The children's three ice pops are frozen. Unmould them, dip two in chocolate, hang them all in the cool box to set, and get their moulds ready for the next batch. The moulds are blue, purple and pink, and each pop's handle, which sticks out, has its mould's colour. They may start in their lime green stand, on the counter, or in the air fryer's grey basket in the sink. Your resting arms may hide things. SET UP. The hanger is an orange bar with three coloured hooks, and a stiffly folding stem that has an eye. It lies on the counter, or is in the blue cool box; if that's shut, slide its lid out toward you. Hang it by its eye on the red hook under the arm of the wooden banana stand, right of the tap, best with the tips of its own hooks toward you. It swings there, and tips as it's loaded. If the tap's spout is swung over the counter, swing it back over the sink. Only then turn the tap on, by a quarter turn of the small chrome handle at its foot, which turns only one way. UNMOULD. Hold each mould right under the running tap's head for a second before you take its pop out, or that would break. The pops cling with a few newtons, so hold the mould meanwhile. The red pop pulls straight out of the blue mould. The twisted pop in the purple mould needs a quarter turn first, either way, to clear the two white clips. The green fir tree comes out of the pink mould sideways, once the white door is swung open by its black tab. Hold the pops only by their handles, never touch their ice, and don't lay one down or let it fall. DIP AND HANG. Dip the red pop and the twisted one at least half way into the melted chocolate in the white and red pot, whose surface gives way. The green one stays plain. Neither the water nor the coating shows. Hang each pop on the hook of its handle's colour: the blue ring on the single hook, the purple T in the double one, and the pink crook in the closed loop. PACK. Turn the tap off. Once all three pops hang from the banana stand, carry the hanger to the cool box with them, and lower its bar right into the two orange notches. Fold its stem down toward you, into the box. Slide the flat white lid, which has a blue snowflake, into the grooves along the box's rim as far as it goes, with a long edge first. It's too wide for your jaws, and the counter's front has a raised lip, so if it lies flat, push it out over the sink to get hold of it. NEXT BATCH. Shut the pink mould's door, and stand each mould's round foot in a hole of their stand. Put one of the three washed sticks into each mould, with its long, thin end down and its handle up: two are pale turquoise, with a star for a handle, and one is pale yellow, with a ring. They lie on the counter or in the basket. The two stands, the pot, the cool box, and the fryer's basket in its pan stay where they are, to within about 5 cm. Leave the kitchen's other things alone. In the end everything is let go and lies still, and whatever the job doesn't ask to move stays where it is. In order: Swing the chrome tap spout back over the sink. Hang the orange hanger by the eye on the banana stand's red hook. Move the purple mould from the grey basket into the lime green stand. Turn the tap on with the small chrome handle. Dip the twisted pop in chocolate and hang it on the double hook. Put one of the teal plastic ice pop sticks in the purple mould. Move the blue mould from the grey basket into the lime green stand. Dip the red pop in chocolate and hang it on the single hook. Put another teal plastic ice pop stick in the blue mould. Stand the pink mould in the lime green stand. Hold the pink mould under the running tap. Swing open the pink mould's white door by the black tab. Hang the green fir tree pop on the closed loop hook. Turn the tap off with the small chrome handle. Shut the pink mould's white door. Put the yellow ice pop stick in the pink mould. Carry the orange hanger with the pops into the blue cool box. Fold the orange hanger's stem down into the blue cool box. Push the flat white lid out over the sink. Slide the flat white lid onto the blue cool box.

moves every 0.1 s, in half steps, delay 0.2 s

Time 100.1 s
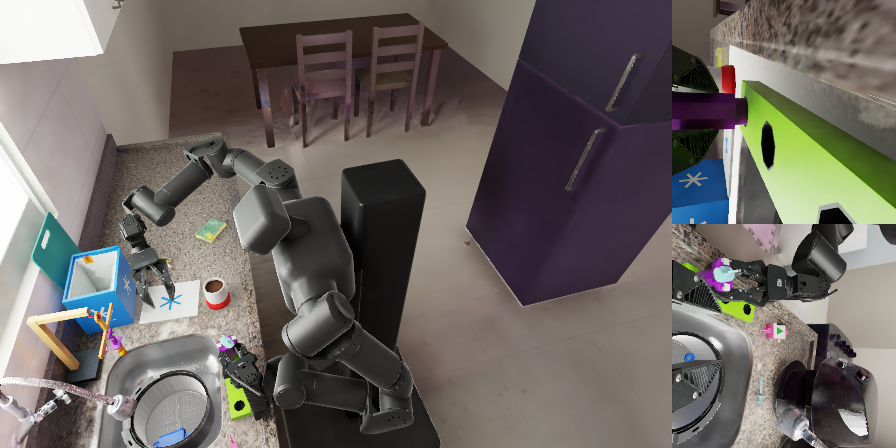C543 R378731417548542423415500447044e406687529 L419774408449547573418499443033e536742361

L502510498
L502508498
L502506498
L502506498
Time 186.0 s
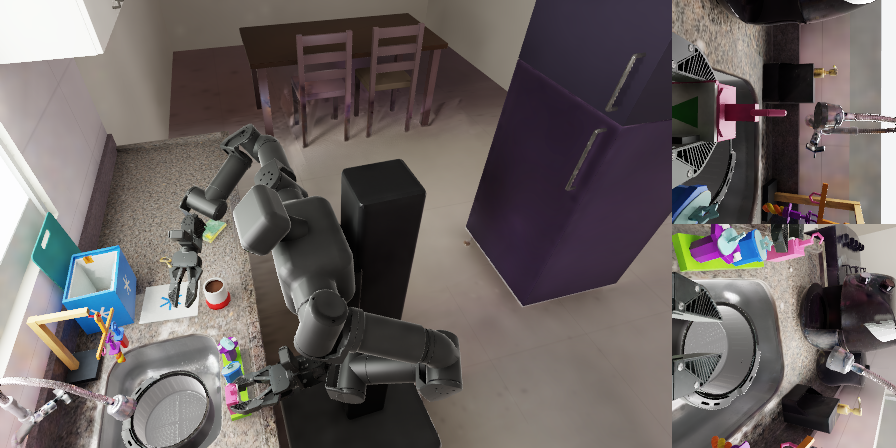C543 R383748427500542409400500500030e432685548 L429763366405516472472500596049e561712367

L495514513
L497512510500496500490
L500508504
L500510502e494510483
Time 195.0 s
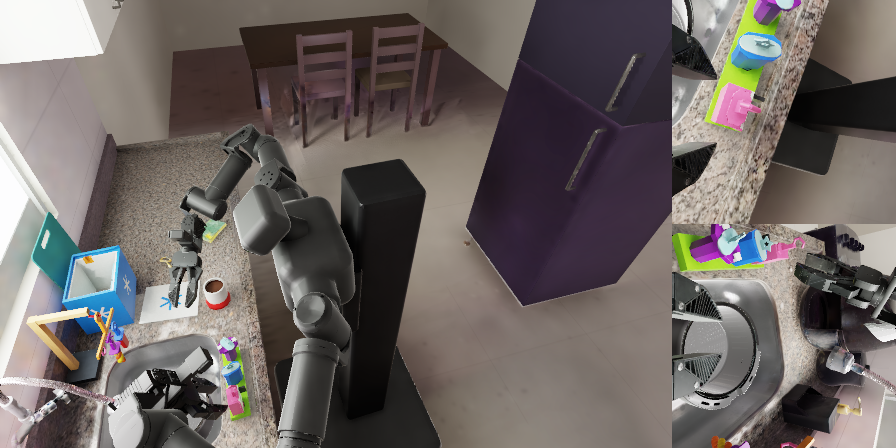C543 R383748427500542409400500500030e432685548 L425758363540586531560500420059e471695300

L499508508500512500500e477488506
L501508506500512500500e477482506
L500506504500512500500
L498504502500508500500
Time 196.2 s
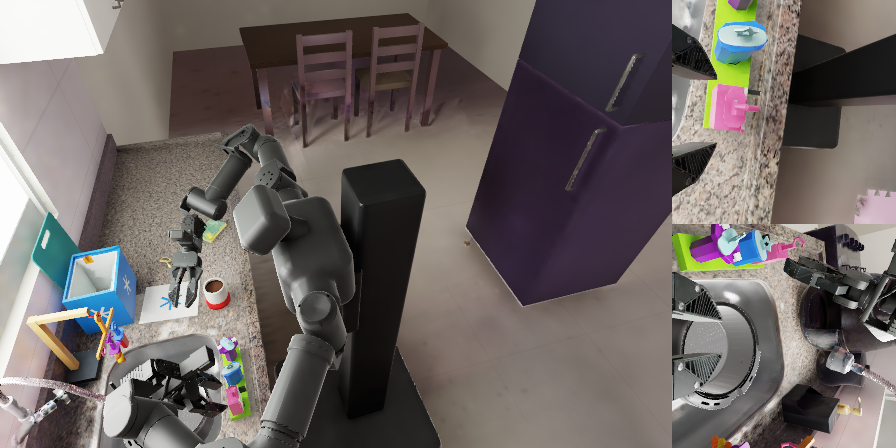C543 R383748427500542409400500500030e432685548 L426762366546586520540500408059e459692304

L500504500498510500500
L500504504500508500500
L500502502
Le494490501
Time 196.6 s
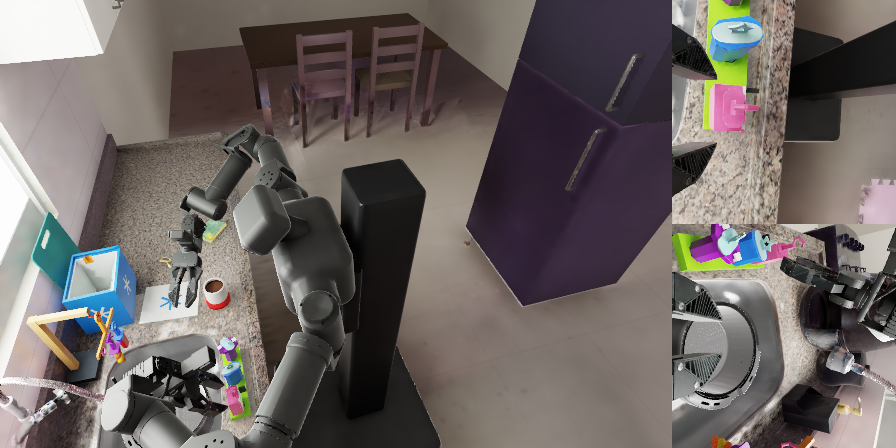C543 R383748427500542409400500500030e432685548 L426763366547586517535500406059e457690305

Le496490502
hold
hold
hold
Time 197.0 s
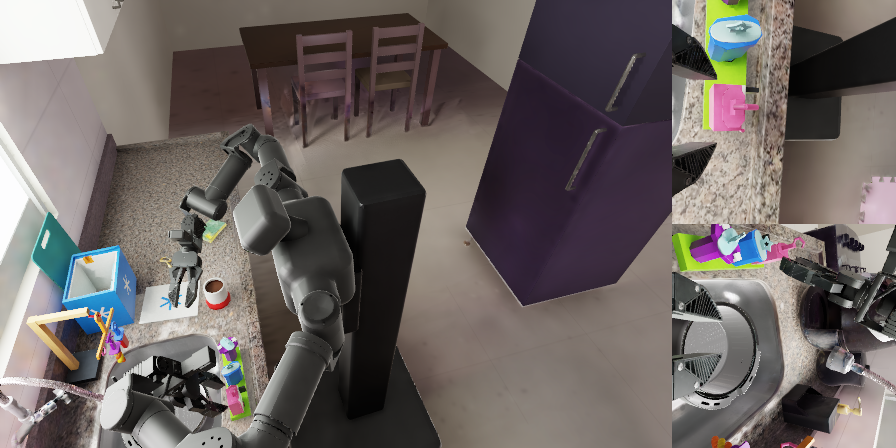C543 R383748427500542409400500500030e432685548 L426763366548586517533500406059e456689305

hold
L504508504
L505514507
L508516505
L509516507
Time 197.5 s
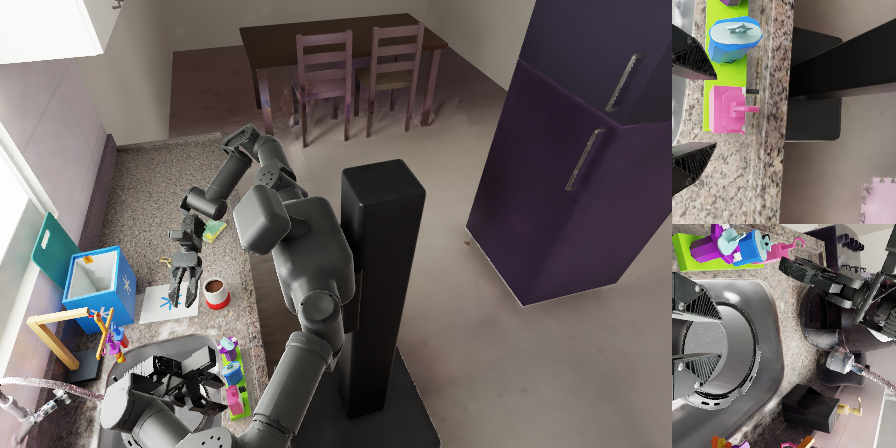C543 R383748427500542409400500500030e432685548 L426764367547586517533500406059e455689305

L508512505e494486503
L508512503e494482501
L506508499
L506510501
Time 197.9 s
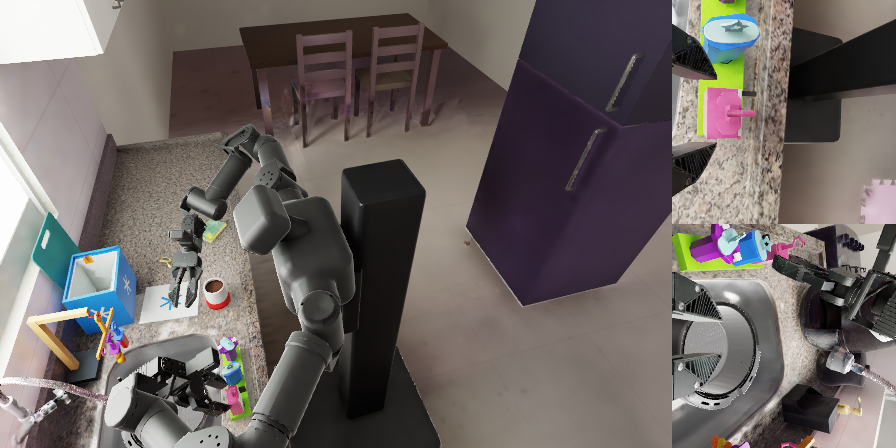C543 R383748427500542409400500500030e432685548 L427767368548586518533501406059e455689306

L506510503
L506510503
L508508503
L506508503
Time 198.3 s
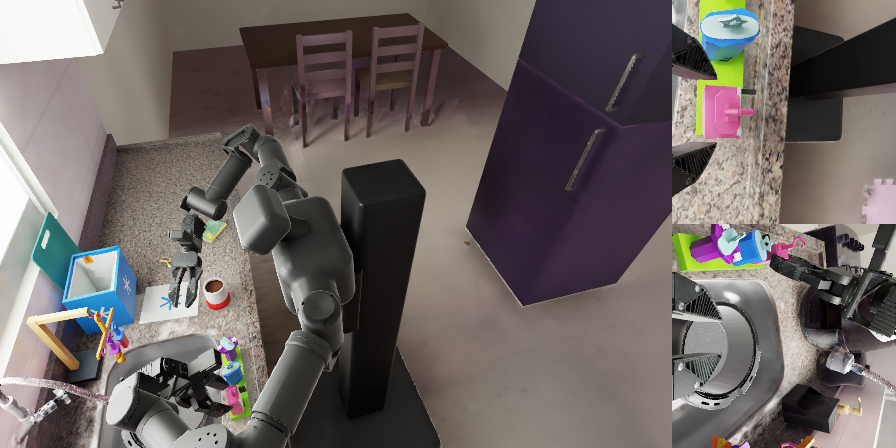C543 R383748427500542409400500500030e432685548 L428768368547586517533500406059e454688306

L506508501
L506508501
L506506501e498490500
L506506501e498490500
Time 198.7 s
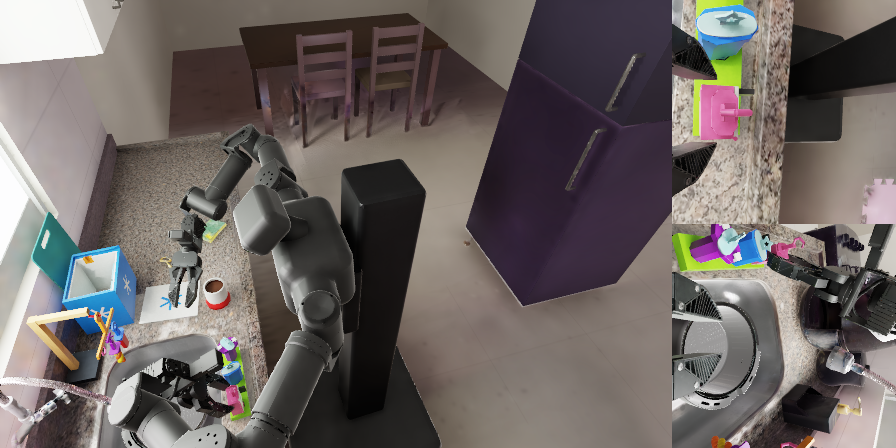C543 R383748427500542409400500500030e432685548 L429770369547586517533500406059e454688306

L504506500
L506506503
L506506503
L506508501
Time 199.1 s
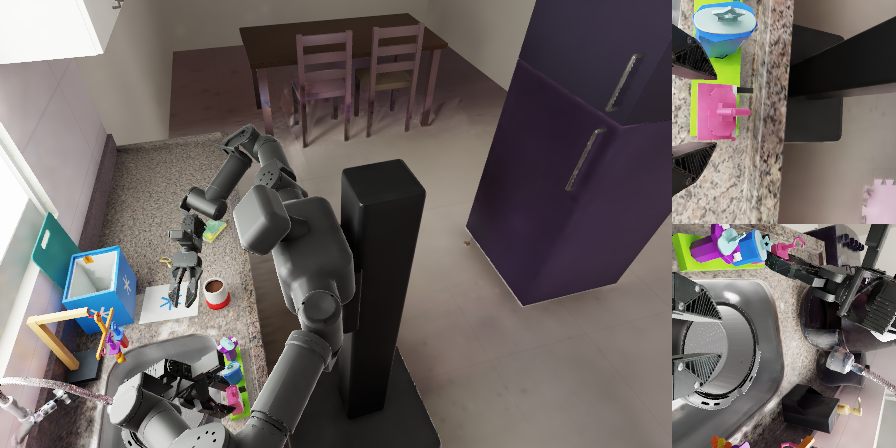C543 R383748427500542409400500500030e432685548 L429771369547586517533500406059e454688306

L506508501
L504504500500500500460
L504502500500500502460
L502502500500500502460
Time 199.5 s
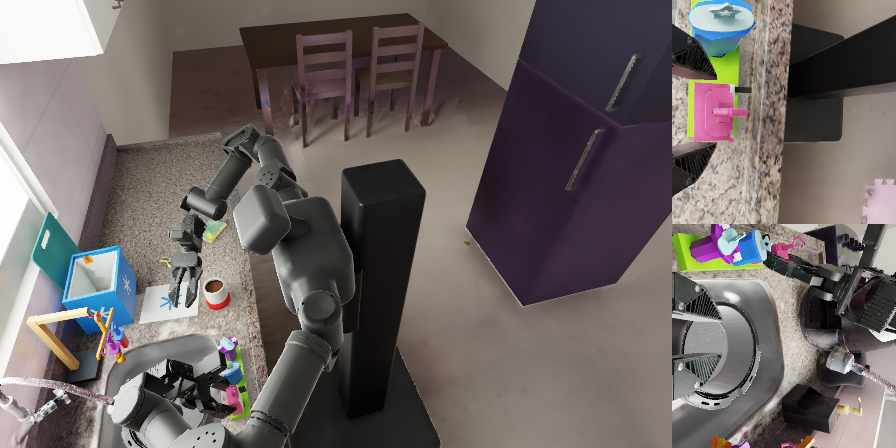C543 R383748427500542409400500500030e432685548 L430772369547586517533500406054e454688306

L502502500500500500460
L502502500500500500460
L502502500500500500460
hold
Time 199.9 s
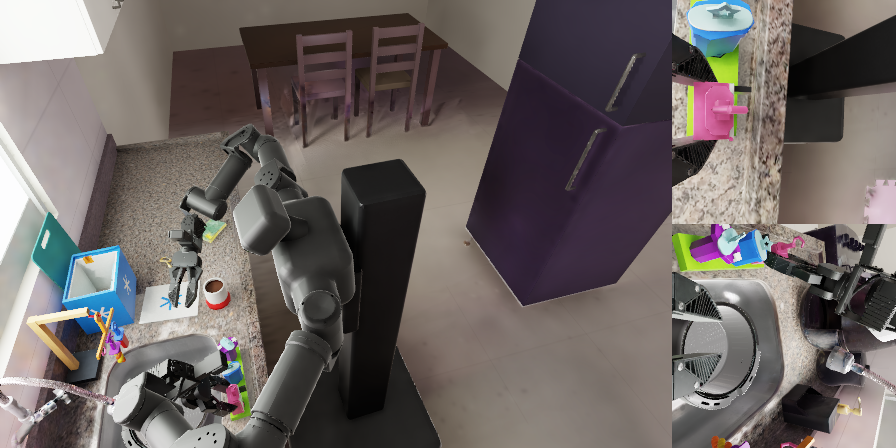C543 R383748427500542409400500500030e432685548 L430772369547587517533501406047e455688305

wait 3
L500470500500496500490
L498438498500490500490
L490446497500476500490
L485474492500466502490
L487488491500462502490
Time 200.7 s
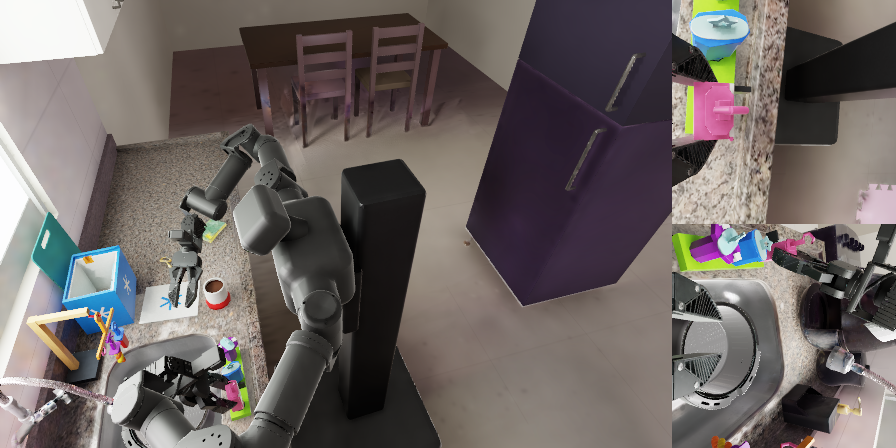C543 R383748427500542409400500500030e432685548 L431767369547586519537500407047e457686304

L487488493500460500490
L487486495500460500490
L487486493500462500490e544484485
L489486493500462502490e546484487
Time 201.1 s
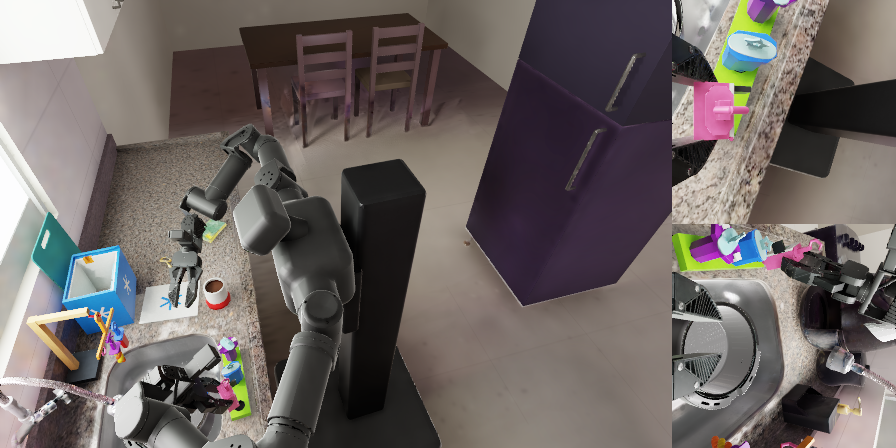C543 R383748427500542409400500500030e432685548 L427763367539587531563500423047e467683300

L487486491500462502490
L489486493502462500490
L487486493500462500490
L487486493500462500490
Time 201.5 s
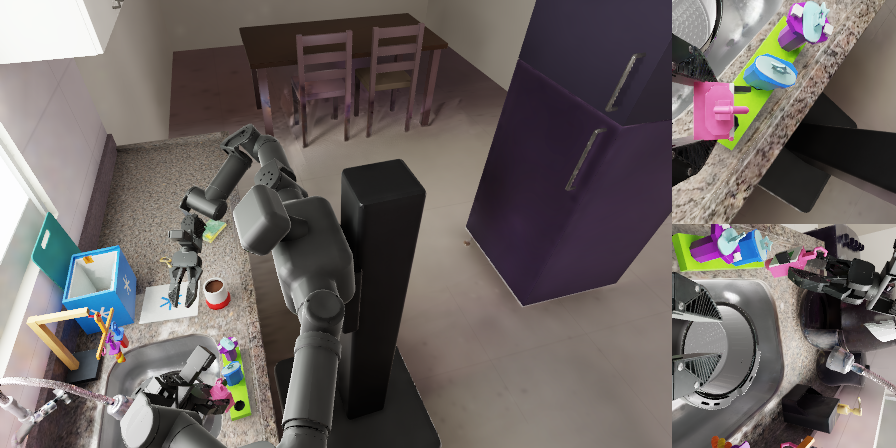C543 R383748427500542409400500500030e432685548 L424761366528587541583500444047e476681297

L487486495500462502490
L487486495500462502490
L487484495502462502490
L487484493502462502490
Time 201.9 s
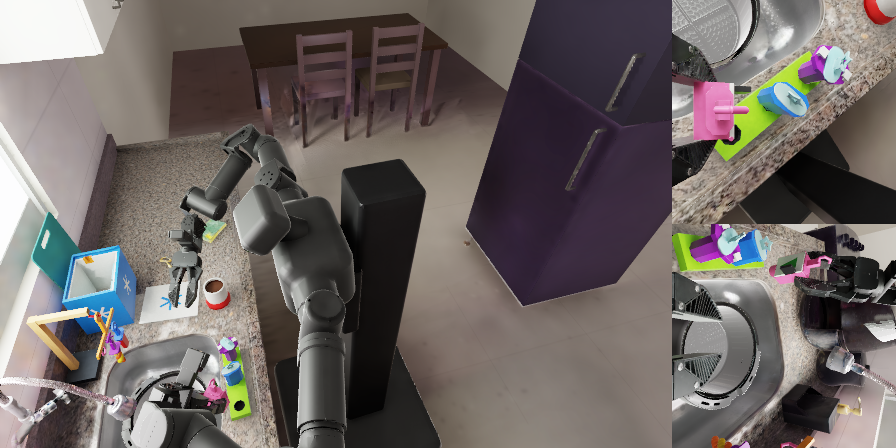C543 R383748427500542409400500500030e432685548 L422759364517587546594499466047e484681296

L487484493500462500490
L487484495500462500490
L485484494500462502490
L479488492503464506490
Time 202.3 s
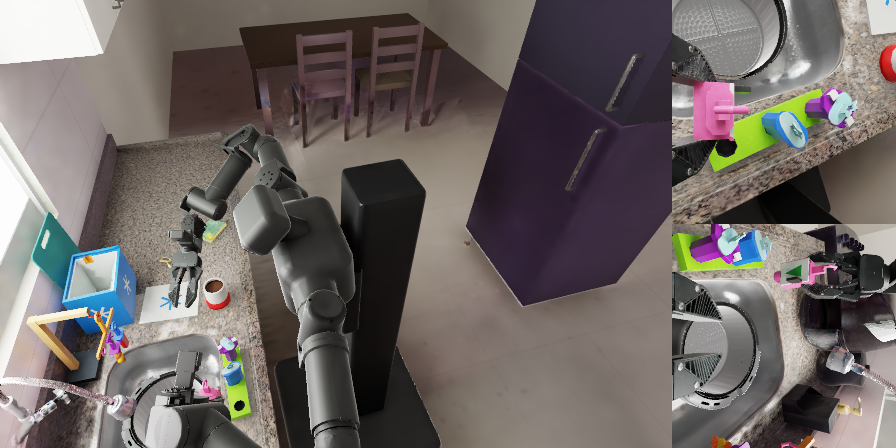C543 R383748427500542409400500500030e432685548 L418757362502587550600499498047e493681295

L473492491505466509490
L485496492504478504490
L485498494503486506490
L475498493507482511490
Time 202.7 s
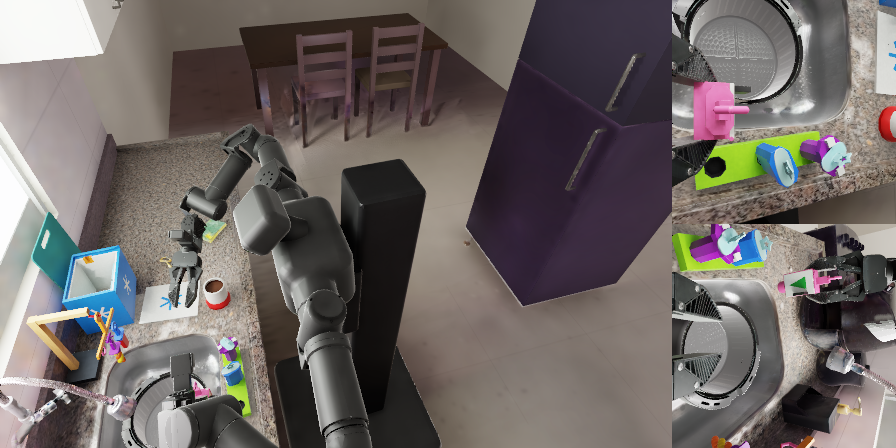C543 R383748427500542409400500500030e432685548 L414756361487585550598502522047e498682295

L473502493509480511490
L485504494505486507490
L485504494505486507490
L477504493507484511490
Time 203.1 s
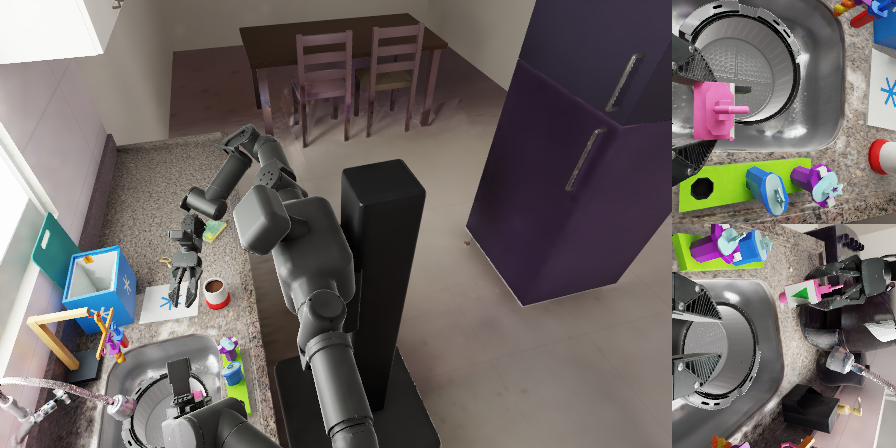C543 R383748427500542409400500500030e432685548 L409756360475582551594507534047e501683296

L477506493507482511490
L483504492505486507490
L483504494507486509490
L475504491509482511490
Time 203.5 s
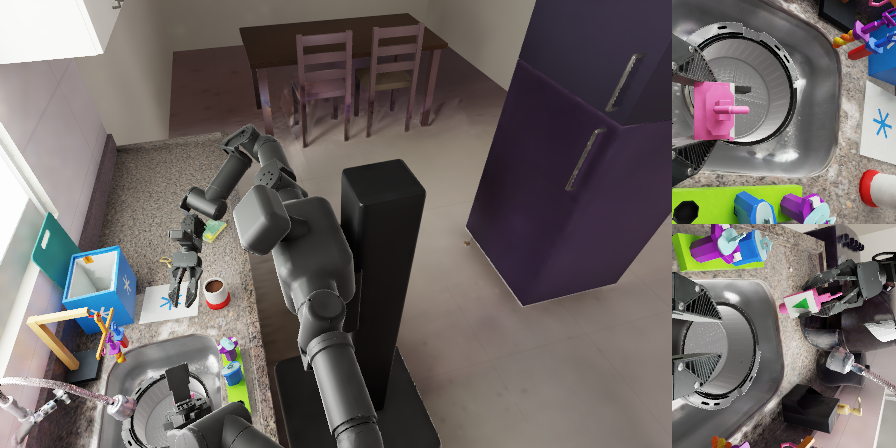C543 R383748427500542409400500500030e432685548 L405757358463578551588512546047e504684296

L475508489509482509490
L481504492505486507490
L483504492505486509490
L477504493507484511490
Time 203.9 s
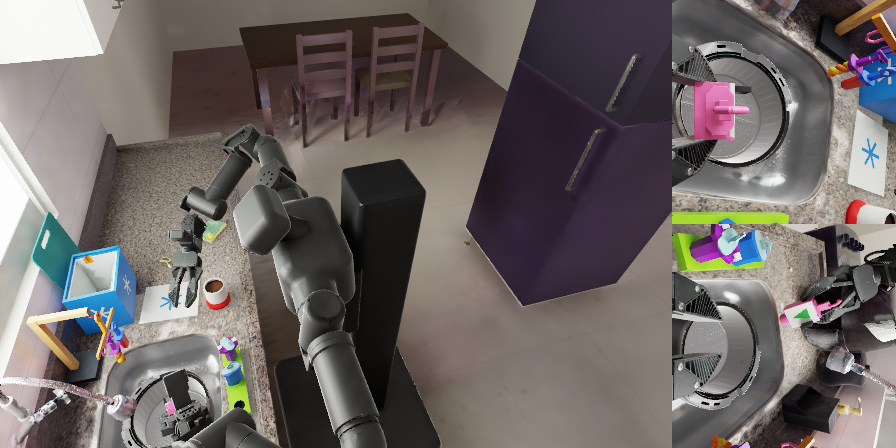C543 R383748427500542409400500500030e432685548 L399758356452572549581516556047e506685297

L477506493509482511490
L483506492505486507490
L483506494507486507490
L475504491507484511490
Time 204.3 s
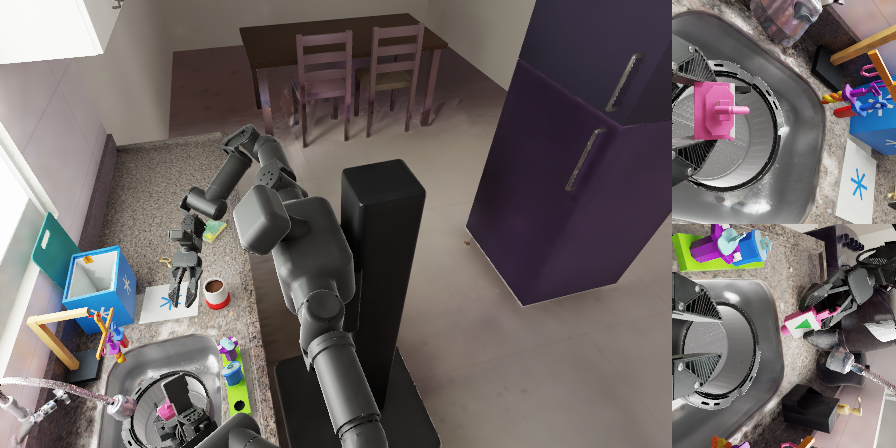C543 R383748427500542409400500500030e432685548 L395758355441566546573519566047e507685297

L479506494507484509490
L482506496507486507490
L482504496505488507490
L485504494505488507490
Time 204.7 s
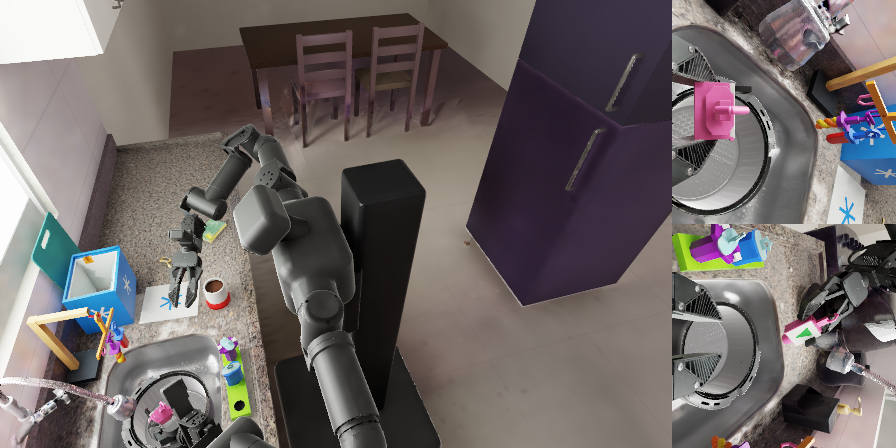C543 R383748427500542409400500500030e432685548 L390759353432560542563521575047e506686297

L484504496505490507490
L486504497505492507490
L486502497503492506490
L488504497504492504490
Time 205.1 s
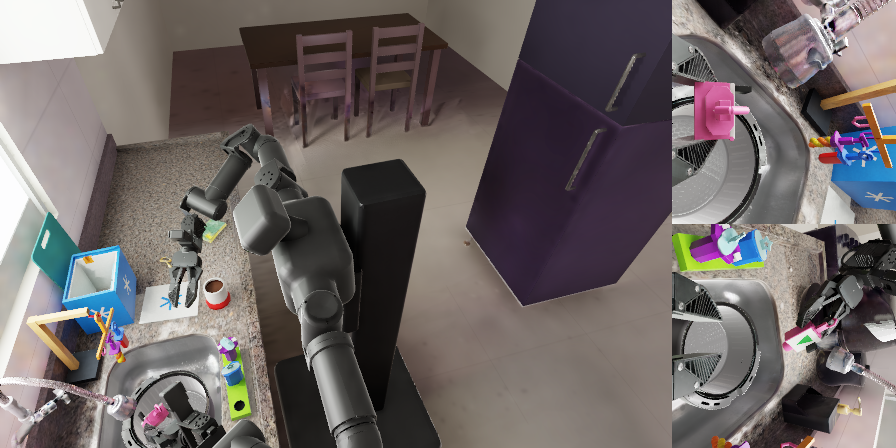C543 R383748427500542409400500500030e432685548 L387760352425555538556521580047e505687296

L492502499504494502490
L492502499502494502490
L490500499502494504490
L492500499504496504490
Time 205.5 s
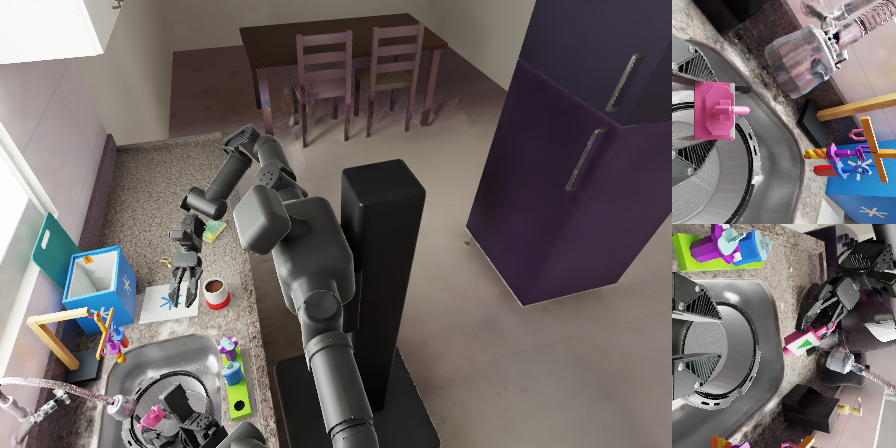C543 R383748427500542409400500500030e432685548 L384760351422552535551521584047e503687296

L492502497504496504490
L492502497502494502490
L494500499502496502490
L494498501502496502490
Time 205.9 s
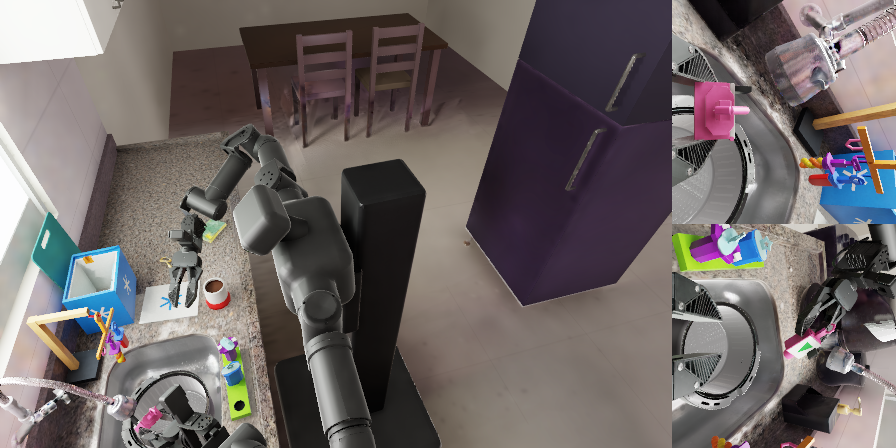C543 R383748427500542409400500500030e432685548 L383761350419549532547521586047e502687296

L492500499502496504490
L492500499504496504490
L494502497
L494500499502496502490
